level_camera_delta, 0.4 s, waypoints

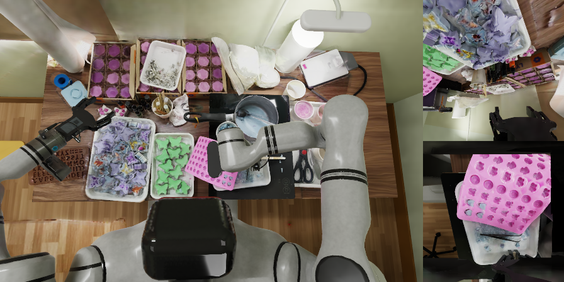R 215 796 74, 41 91 1, -1 -1 100, 7. L -279 718 212, 58 42 70, -77 0 64, 65. Camera 896, 7 98 16, 100 -7 0

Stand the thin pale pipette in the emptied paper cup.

R435420507505520524493 L500500500500500500501
